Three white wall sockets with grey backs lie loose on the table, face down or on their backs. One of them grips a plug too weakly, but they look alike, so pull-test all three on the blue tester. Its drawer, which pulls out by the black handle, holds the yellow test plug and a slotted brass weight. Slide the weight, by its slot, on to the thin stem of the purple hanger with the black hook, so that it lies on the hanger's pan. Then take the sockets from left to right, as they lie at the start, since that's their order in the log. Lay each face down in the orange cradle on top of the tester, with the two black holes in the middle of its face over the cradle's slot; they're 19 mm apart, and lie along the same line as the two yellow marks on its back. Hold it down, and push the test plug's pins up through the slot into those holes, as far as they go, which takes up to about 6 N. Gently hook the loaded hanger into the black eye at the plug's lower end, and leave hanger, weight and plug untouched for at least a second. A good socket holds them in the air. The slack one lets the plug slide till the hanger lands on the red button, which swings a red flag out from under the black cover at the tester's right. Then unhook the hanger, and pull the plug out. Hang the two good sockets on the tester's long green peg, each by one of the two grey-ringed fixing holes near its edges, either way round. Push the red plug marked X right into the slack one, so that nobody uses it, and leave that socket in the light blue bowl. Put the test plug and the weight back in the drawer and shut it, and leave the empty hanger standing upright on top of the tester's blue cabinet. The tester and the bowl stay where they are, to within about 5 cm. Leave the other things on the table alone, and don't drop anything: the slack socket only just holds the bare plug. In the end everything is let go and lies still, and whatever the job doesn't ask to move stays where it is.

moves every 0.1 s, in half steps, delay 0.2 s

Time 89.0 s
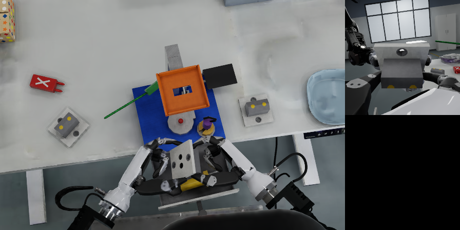C573 R510760301402479492490511599051e599729235 L504757301590460514490512599071e418727226

R500500500500500500488
L498500502500500498522
L498500502500500500522
L498500502500500500512
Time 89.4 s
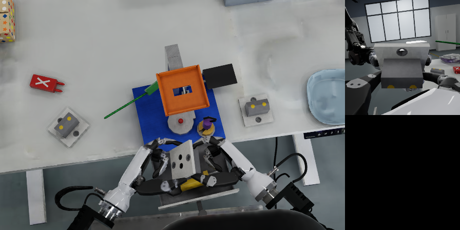C573 R510760301402479492490511599051e598730235 L504757301590459514491512599072e418727225

hold
L502500496
hold
L490496497
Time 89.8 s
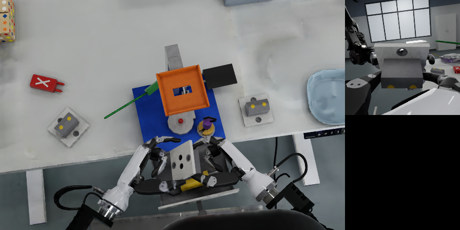C573 R510760301402480492490511599051e598730234 L503757301590459514490512599083e418727225

L480492498
L476490500
L474490500
L472490498e488492479
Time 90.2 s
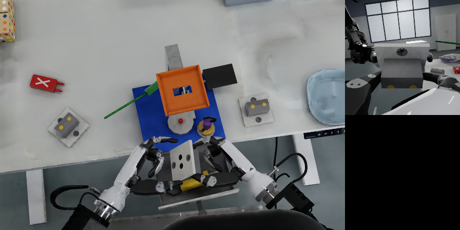C573 R510760301402479492490511599051e598730234 L501756301590460513491512599083e416726225

L474492498e492494477
R506490497505496494490 L486498499
R512480495509492489490 L496500500
R516476495513492485490e530482497
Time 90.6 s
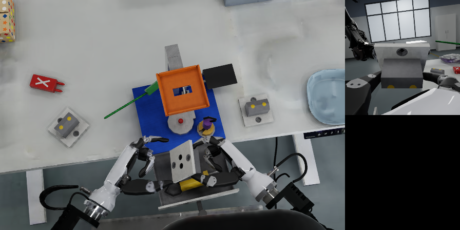C573 R510759301402481491489510599051e599729234 L496754301590459514490512599083e414724222

R516476497513492487490e526484496
R515476493511492489490
R514476495511492487490
R514472497513492485490 Le507504487
